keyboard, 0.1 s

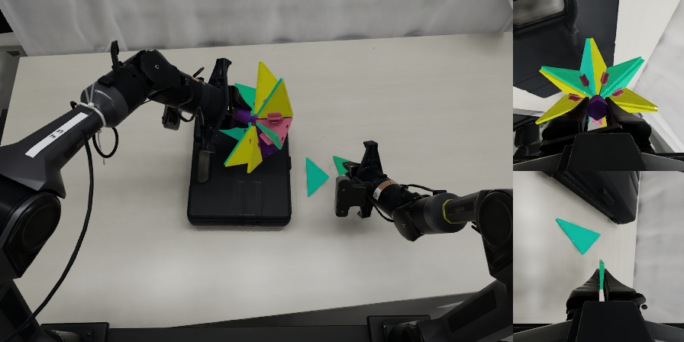R 232 709 363, -27 63 73, -7 -77 63, 4. L -4 580 402, 64 73 21, 16 -40 90, 26. Camera 762, 4 90 44, 100 -4 0

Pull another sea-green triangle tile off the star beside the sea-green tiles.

R> f1 x4 L> x26
